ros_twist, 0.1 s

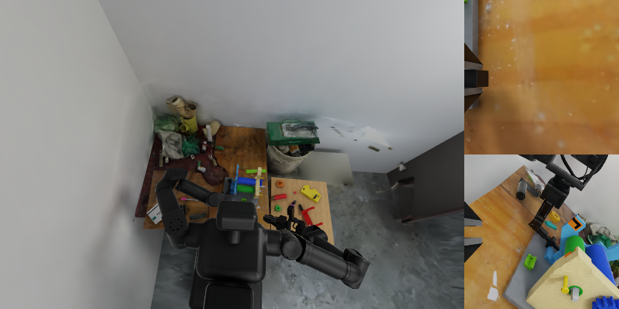R 177 -202 123, 29 87 -39, 67 -48 -58, 12. L 264 53 61, 24 1 -97, 3 100 1, 18. Camera -85 14 1424, 47 2 -88, 9 -100 2

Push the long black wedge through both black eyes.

right_twist: {linear: {x: 0.000, y: 0.000, z: 0.000}, angular: {x: 0.00, y: 0.00, z: 0.00}}
right_gripper: {position: 0.012}
left_twist: {linear: {x: -0.006, y: -0.002, z: -0.002}, angular: {x: 0.00, y: 0.00, z: 0.00}}
left_gripper: {position: 0.001}
